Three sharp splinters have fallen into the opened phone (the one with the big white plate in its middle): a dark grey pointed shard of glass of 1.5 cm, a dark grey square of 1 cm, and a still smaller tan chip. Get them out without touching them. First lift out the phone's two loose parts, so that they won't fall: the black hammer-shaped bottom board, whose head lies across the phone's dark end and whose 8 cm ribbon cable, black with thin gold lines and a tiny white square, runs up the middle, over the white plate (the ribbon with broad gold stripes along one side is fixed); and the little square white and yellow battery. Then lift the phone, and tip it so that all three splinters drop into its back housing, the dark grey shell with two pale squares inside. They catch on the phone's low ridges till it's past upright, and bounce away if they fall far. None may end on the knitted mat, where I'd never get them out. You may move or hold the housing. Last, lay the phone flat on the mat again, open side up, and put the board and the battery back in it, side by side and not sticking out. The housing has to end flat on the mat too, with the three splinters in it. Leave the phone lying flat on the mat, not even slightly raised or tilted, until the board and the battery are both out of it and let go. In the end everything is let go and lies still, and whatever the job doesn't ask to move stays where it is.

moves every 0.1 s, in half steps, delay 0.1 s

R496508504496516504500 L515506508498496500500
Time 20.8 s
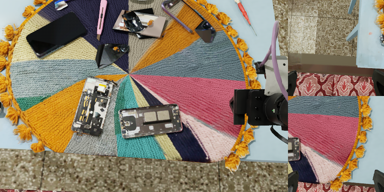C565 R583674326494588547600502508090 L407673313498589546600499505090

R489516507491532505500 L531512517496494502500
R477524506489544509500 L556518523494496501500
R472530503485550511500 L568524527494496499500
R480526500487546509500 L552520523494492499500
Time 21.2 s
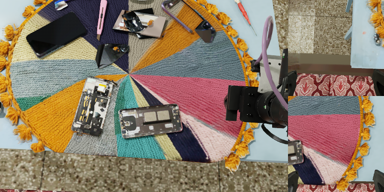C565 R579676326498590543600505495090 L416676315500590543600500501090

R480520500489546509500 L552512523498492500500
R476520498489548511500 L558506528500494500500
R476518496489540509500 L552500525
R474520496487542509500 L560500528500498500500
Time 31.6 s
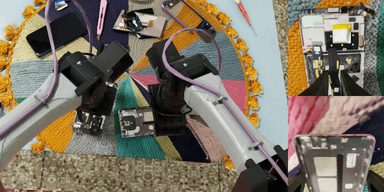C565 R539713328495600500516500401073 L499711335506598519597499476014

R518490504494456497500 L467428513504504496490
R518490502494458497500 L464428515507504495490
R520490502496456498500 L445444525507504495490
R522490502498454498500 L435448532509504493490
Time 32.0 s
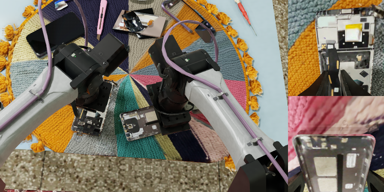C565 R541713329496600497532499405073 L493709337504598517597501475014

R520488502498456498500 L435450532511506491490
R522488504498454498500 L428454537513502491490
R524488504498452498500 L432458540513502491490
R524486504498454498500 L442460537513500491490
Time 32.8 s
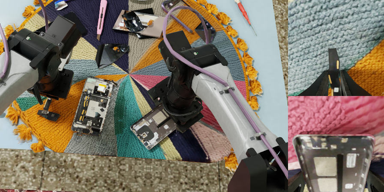C565 R546713330496600495567498426073 L474712343502599516597502478014

R527488507500446498500 L509496509507502495490
R531488509500440498500 L509498509507502495490
R533488509500436498500 L509500509507502495490
R533490511502434498500 L509500509504502496490
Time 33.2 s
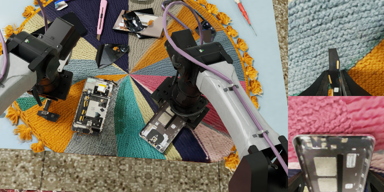C565 R549713331497600493582499443073 L474712343503599517597501477014

R531490511502434496500 L511502509
R531494511502434498500 L511502509
R531498513502434498500 L509502509
R531504513502436498500 L509500509
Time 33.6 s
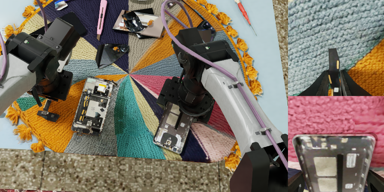C565 R553713332498600493595499468073 L474712343503598517597501477014

R529508513500438498500 L509500509
R525510510500448498500 L509500509
R523510510500460498500 L507500509
R515506508502472498500 L507500509
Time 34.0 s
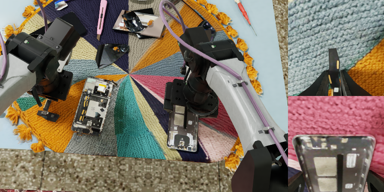C565 R556713333499600493600500491073 L474712343503598517597501477014

R509502507504480498500 L507500509
R508502505504486498517 L505500509502500496516
R506502505502490498517 L505500509502500498516
R508502505502492498512 L505502507502500498514
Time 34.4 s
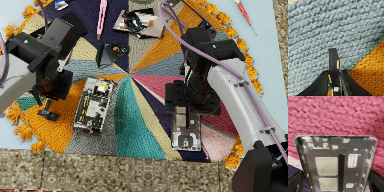C565 R556713334498600494600501496089 L474712345504598519597501477027

R512502503502494496500 L502502498
R512502503502494496500 L499502494
R512502505502494496500 L497502492
R509472513504494496500 L497486492
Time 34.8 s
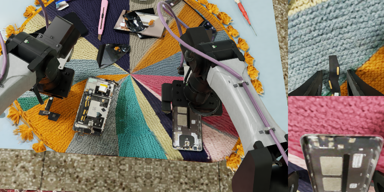C565 R556713334498600494600501497089 L475712346505598521597500477028

R506442521508494499500 L497470492
R481432528514502497492 L478446496498502500500
R455426530520510496492 L458424498502504498500
R448438517518514496495 L450420497504506496500
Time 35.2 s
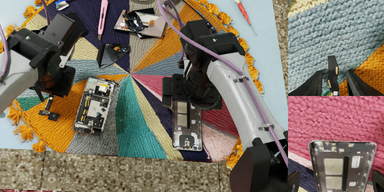C565 R554708338499600498600501495082 L475710346506598518597499475028

R430456515518514498487 L430432499504504498500
R428466519520516498487 L420440498504504500500
R423466529524518498493 L416442498506506499500
R437464532524516500500 L432442495508506499500
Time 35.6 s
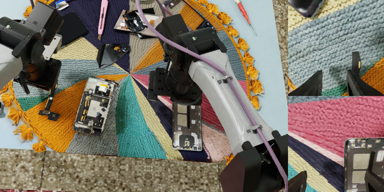C565 R542706339501600502600499491069 L465707349505599516597499475028

R434460538528514503488 L432448495506502499500
R430456537530514503488 L434456502506500501500
R420452541532514503493 L425462505504496500500
R428454533528510505500 L433462504504496500500
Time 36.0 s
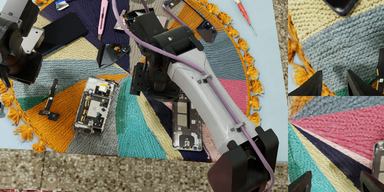C565 R530705342502599511599499486057 L455706351505599516597499476028

R431452530528512505487 L458462496
R431450530528514505488 L483462492506502499500
R425446531528514503493 L495460491506502499500
R438450520524510502500 L497460492506502499500
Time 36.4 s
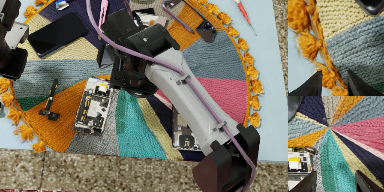C565 R517702346501598520598503481045 L449706351504599515597500477028

R455470510516508500487 L497460492506500499500
R474484501509506495488 L495462491508500499500
R476490504509504495493 L497464494508500499500
R476490504509502495500 L497468494506500499500
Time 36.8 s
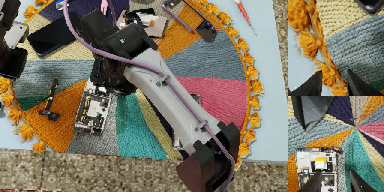C565 R510704347503597522598501479033 L449704351504599516597500477028

R478486500508500497500 L496478496
R482478504508500499500 L498490498
R485474505510500499500
R487474505510500499500
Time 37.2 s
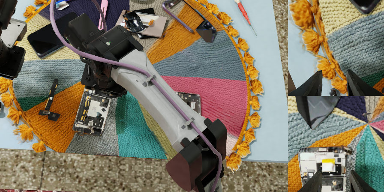C565 R507707346505598521598499479032 L449701350505598518597500477028

R486476503508500499500
R484476502508498499500
R488474503508498499500
R496472502508500499500
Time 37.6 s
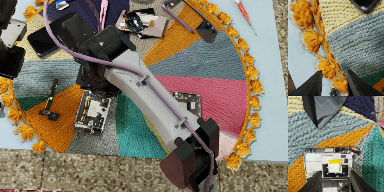C565 R504708346507598521598498479032 L449701350505598518597500477028

R500468502510500501500
R502466504510500501500
R502468504510498501500
R500468504510498501500
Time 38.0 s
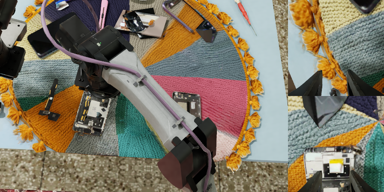C565 R505708346508598521598497479032 L449701350505598518597500477028

R500468504510498503500
R498470502508498503500
R500474502506500503500
R500476502506500505500
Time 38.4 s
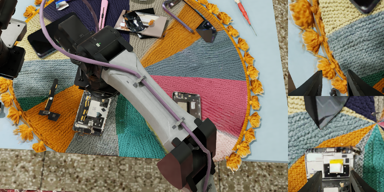C565 R504707347508597523598497479032 L449701350505598518597500477028

R502484500
R502492498
hold
R500510500
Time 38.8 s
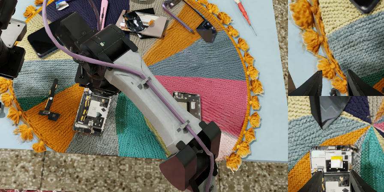C565 R504703347506596526598500479032 L449701350505598518597500477028

R500512500
R500508500
R498504502
hold
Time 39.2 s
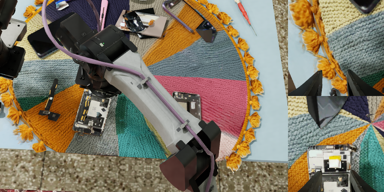C565 R505704346507597525598498479032 L449701350505598518597500477028

hold
R498514500
R500528500500498502500
R500536500502498504500
R496530504505498507500
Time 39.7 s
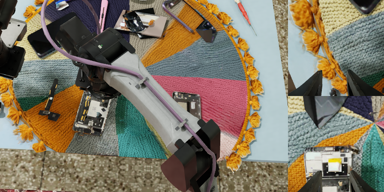C565 R506710345509597523598496479032 L449701350505598518597500477028

R489514509509498511500
R487506513509498511500
R489506511505498507500
R491508509504498504500
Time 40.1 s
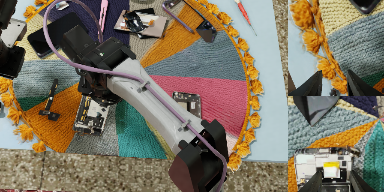C565 R505712345506596526598500479032 L449701350505598518597500477028

R493508505
R498508502
R498508502498498502495
R498508502498498500495
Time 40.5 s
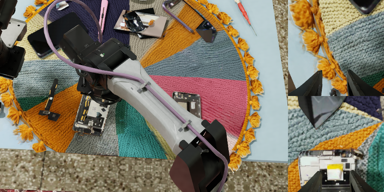C565 R505712346505596527598501479030 L449701350505598518597500477028

R498508500498498500494
R496510500498498500494
R498508500498498500494
R498508500498498500494
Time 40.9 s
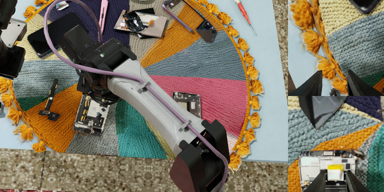C565 R505712346505596527598501479022 L449701350505598518597500477028

R498508500498498500494
R498508498498498500494
R498508498498500500494
R498508498498500500495
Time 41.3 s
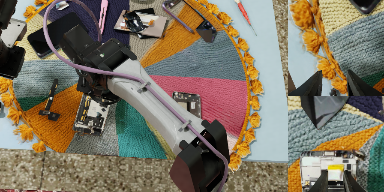C565 R505712346505596527598501480018 L449701350505598518597500477028

R500508498498500500495
R500496498496500500507
R500482496494500497500
R509450495500500502500
